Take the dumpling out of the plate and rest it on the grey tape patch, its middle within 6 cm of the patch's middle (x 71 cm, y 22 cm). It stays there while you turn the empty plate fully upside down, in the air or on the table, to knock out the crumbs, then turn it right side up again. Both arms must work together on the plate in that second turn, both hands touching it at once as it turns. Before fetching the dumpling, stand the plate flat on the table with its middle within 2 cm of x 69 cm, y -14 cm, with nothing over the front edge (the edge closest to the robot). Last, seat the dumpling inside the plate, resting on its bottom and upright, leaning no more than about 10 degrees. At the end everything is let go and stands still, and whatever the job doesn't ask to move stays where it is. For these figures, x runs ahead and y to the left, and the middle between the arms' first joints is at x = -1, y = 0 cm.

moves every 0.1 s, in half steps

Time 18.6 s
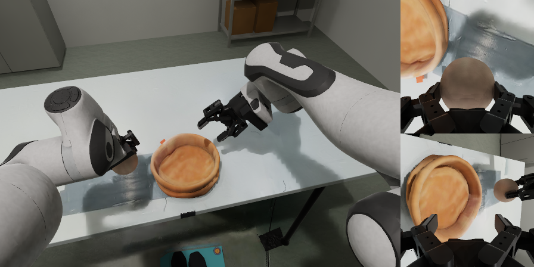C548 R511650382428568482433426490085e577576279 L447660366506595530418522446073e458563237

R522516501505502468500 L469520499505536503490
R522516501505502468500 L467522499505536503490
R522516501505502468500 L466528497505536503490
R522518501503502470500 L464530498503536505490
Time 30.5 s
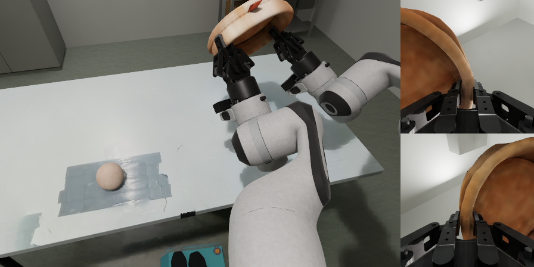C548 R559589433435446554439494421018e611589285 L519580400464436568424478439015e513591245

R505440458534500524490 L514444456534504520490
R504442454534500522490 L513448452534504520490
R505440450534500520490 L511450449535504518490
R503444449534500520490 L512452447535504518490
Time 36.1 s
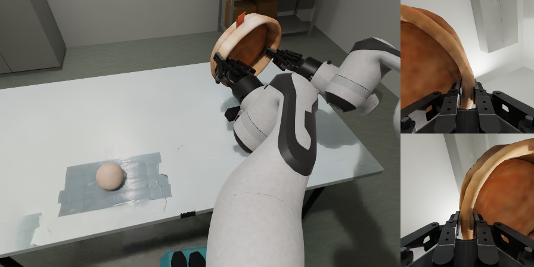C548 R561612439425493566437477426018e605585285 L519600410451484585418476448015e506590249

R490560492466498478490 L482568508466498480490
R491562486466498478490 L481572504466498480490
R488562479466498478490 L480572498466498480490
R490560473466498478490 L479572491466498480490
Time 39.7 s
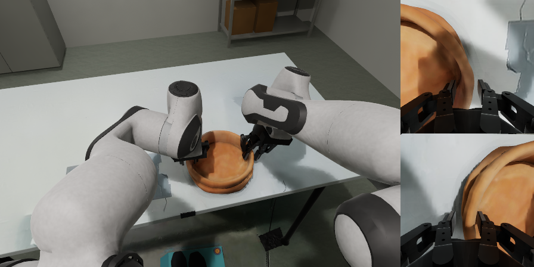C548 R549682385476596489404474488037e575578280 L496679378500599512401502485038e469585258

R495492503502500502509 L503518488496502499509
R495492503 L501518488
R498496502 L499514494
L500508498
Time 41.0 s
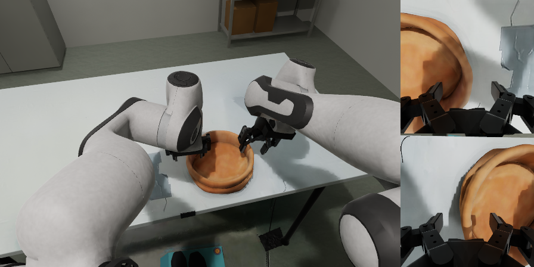C548 R549675386474596490405473487074e575576279 L495669376500599511401501486077e468581255

R510468502500500498515 L463452483502502500512
R512468503500500498507 L443470481
R512468501 L443478479504502501500
R514470501 L443488481504502501500
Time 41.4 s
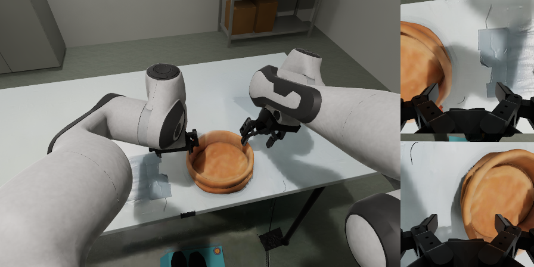C548 R551668387474596490405473487085e576574277 L484663372499599513401501487085e464574250

R516470502 L439494480506502501500
R518472500 L436498482506504501500
R520472500 L436498482506504499500
R523474499 L438498482504502499500
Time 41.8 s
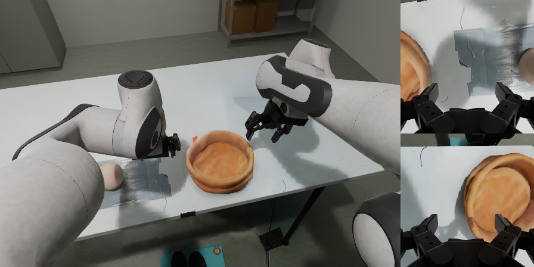C548 R555662387474596490404473488085e578573276 L471662369499599517401501489085e459569244

R523474497 L438496482504504501500
R523474497 L440496483506504501500
R525476497 L440496483506502501500
R525478497 L436498482504502501500
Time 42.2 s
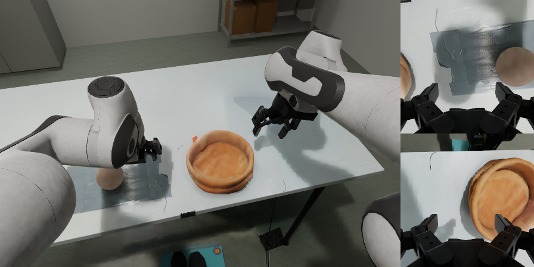C548 R559657387474596490404473488085e579572275 L459662366499598520400501491085e456566240

R527478498 L438498482504504501500
R528478496 L438498484506504501500
R528478496 L438498482
R517488496 L466498488
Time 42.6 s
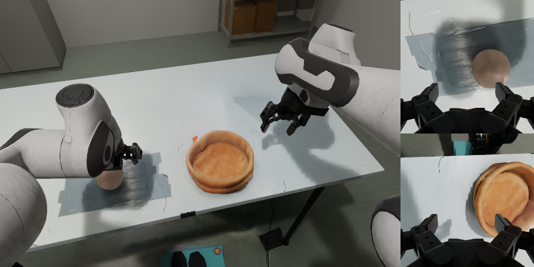C548 R564652386474596490404473488085e581570274 L444661363498597523400500493085e452563236

R515490497 L471498492502502500500
R515490497 L473498492
R519486498 L459500489502500500500
R513490499 L473500492
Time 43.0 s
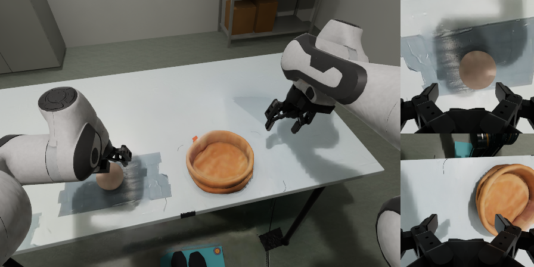C548 R567650386474596490404473488085e582569273 L438661361498597524400500494085e451563235

R509496498 L488506497
R509498498 L488508497502502500500
R511496498 L482510498
R511494498 L484510498
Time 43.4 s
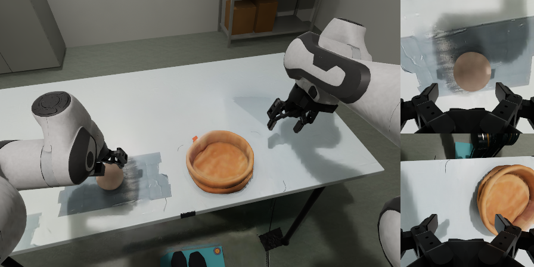C548 R569649386474596490404473488085e583569273 L435663361498597525400500495085e450563235

R509494498 L490508500
R509494498 L489506502
R511494498 L485506501
R509496498 L489506502
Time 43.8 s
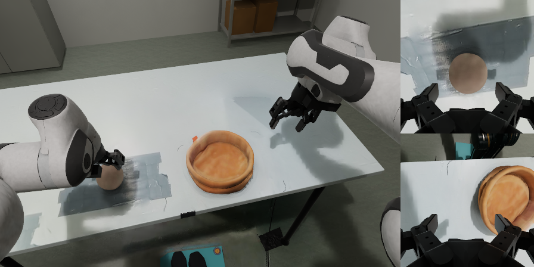C548 R570648385474596490404473488085e583569273 L433664361498597525400500495085e449564235

R504500499 L496502501
hold
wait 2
L499514506
L498528510
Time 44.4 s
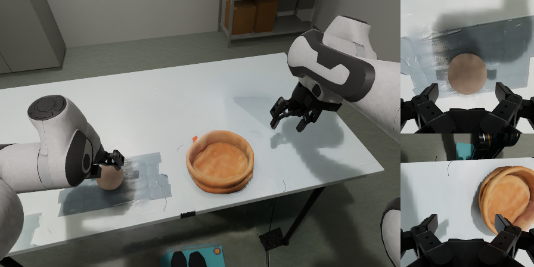C548 R570648385475596490404473487085e583569273 L432666361499597525400500495085e448564236

L499546514
L497546514
L497534512
L496524509
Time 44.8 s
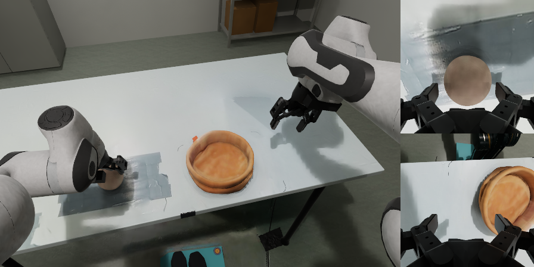C548 R570648385475596490404474487085e583569273 L432675363499597525400500495085e447568240

L498520508
L498520508
L498518508
L497514505
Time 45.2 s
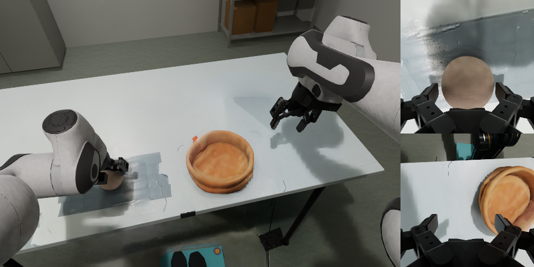C548 R570648385475596490404474487085e583569273 L432678364499597525400500495085e446570242

L497514503
L499512504
L499506504500500500460
L498496502500500500460
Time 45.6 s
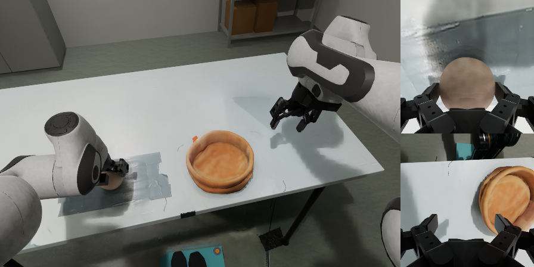C548 R570648385475596490404474487085e583569273 L432680365499597525400500495081e446571243

L498496500500500500460
L498500498500500500460
L500500498500500500460
L500500498500500500460
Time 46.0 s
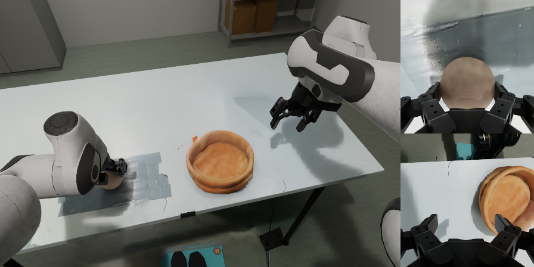C548 R570648385475596490404474487085e583569273 L432680365499597525400500495073e446571243

L506484499
L510468500
L528452502
L540450505
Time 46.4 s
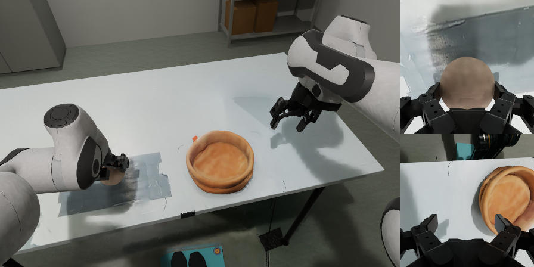C548 R570648385475596490404474487085e583569273 L435673366499597526400500495073e448569241

L554460508
L556468508
L557476509
L559478511
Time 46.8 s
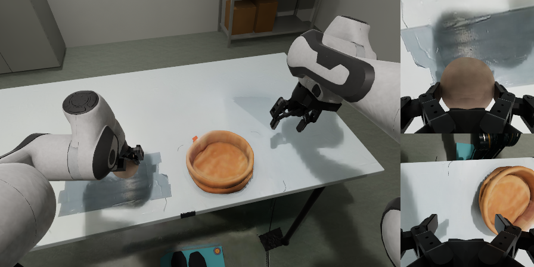C548 R570648385475596490404474487085e583569273 L448667368499597526400501495073e452567241

L561482512
L559484511
L557484511
L559484511
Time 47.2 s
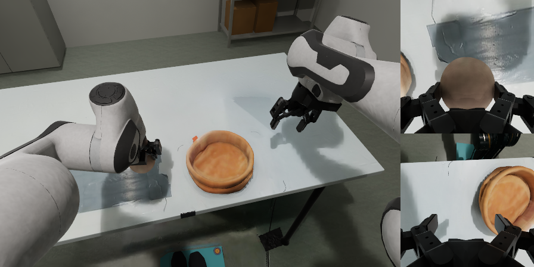C548 R570648385475596490404474487085e583569273 L461663370499597526400501495073e456567242

L561484512
L561486513
L559488513
L559488513
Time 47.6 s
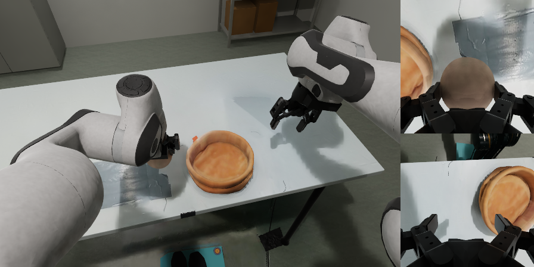C548 R570648385475596490404474487085e583569273 L475660372499597526400501495073e461568243

L561490513
L562490514
L561494513
L561494513
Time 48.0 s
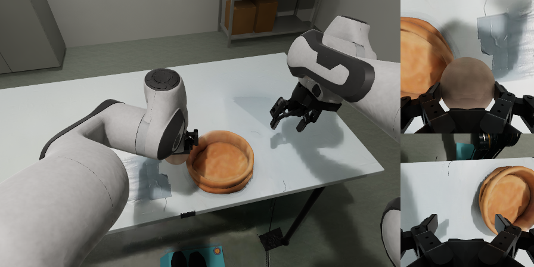C548 R570648385475596490404474487085e583569273 L488659375499597526400501495073e465570246

L560496515
L562496516
L560498515
L561498513
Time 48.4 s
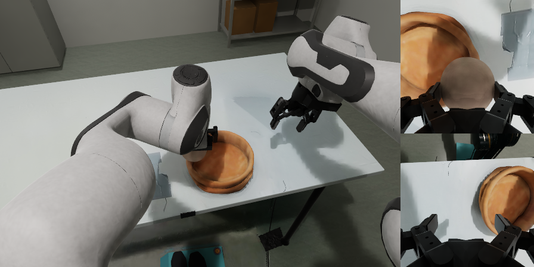C548 R570648385475596490404474487085e583569273 L502658377499597525400501495073e470574249

L561498513
L562500514
L560510515
L556520515
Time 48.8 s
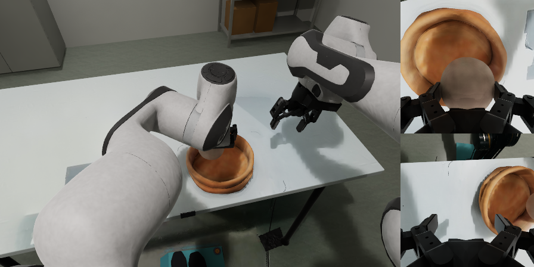C548 R570648385475596490404474487085e583569273 L516660380500597525400501495073e475579253

L538534513
L523538509
L513534507
L509526506
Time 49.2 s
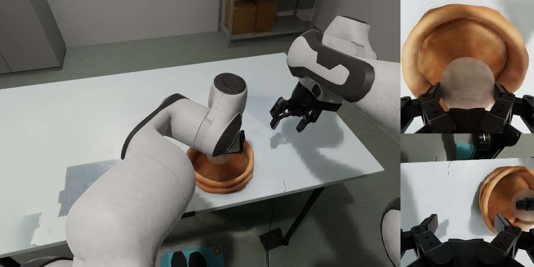C548 R570648385475596490404474487085e583569273 L521667381499597525400500495073e478584256

L505520503
L501518504
L499516504
L502516502
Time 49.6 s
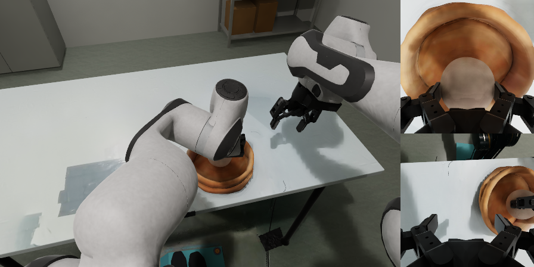C548 R570648385475596490404474487085e583569273 L522671381499597525400500495073e478585257

L502514502
L502514502
L499510504
L499506504502498502514
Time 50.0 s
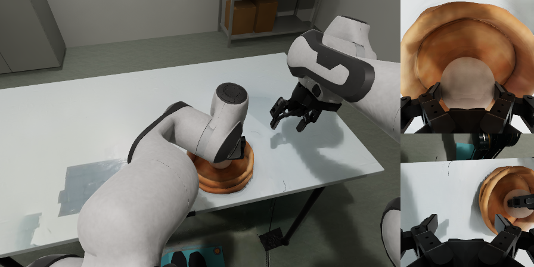C548 R570648385475596490404474487085e583569273 L522673381499597525400500495073e479586258

L499504504502498502512
L499504504500500502512
L499502504500500500506
hold
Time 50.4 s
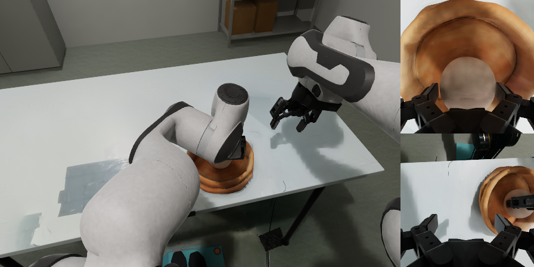C548 R570648385475596490404474487085e583569273 L522674381498597525400500495085e479587258

hold
L501484496
L500468492
L500448484
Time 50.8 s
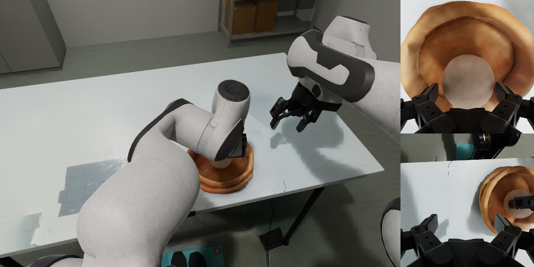C548 R570648385475596490404474487085e583569273 L522670381499597526400500495085e479585257

L498440479
L500440480
L500442482
L498442481
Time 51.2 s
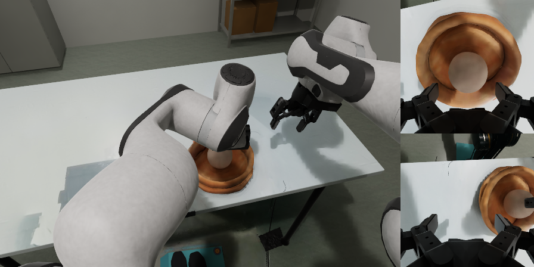C548 R570648385475596490404474487085e583569273 L523658378498597526400500495085e478579253

L498442481
L499466487
L499492494
L498510500
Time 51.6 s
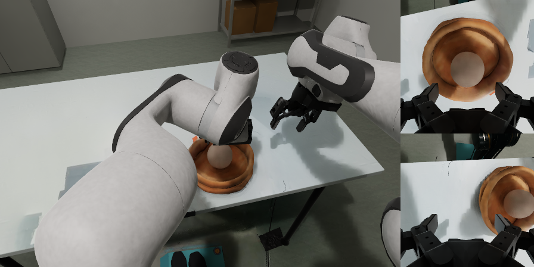C548 R570648385475596490404474487085e583569273 L523650375498597525400500495085e478575250

L500504502
hold
hold
hold
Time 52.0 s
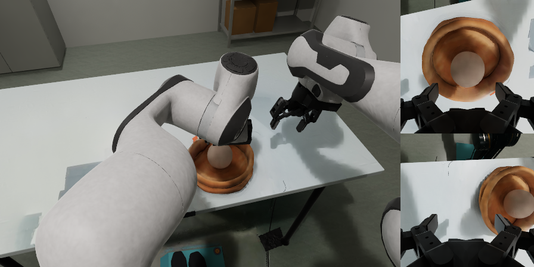C548 R570648385475596490404474487085e583569273 L523651375499597525400500495085e477575250

hold
hold
hold
hold
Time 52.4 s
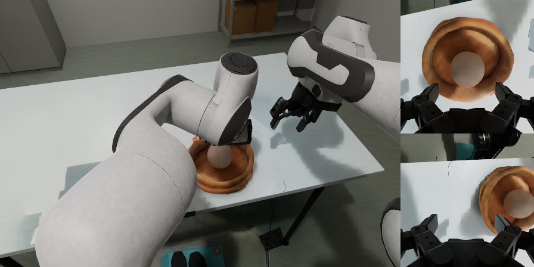C548 R570648385475596490404474487085e583569273 L523651375499597525400500495085e477575250

hold
hold
hold
hold
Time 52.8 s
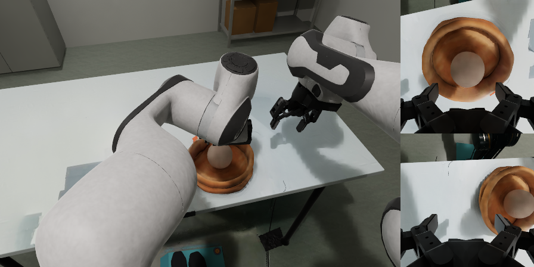C548 R570648385475596490404474487085e583569273 L522651375499597525400500495085e477575250

hold
hold
hold
hold
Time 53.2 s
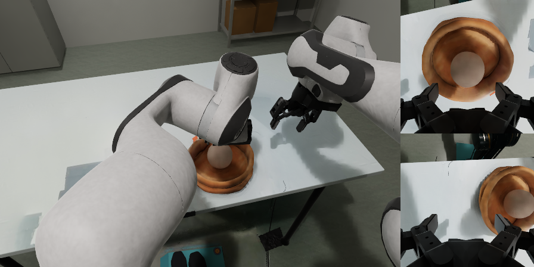C548 R570648385475596490404474487085e583569273 L522651375498597525400500495085e477575250

done
